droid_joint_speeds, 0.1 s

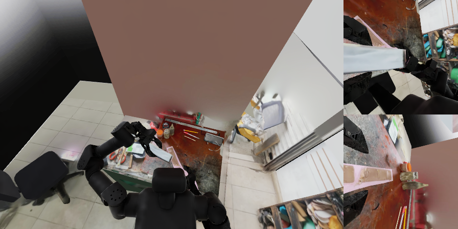R joints 53 -20 15 -159 -7 27 -3, 298 -72 55, 85 41 -33, 39 -91 -13, 80. L joints -76 53 -47 -126 35 51 -90, 317 69 241, -30 -56 -77, -89 46 1, 58. Camera -108 -12 1156, 64 0 -77, 3 -100 2

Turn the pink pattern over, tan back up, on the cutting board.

[0.87, -0.15, -0.44, 0.15, -0.69, -1.26, 0.34, 0.08, 0.00, 0.00, 0.00, 0.00, 0.00, 0.00, 0.00, 0.82]
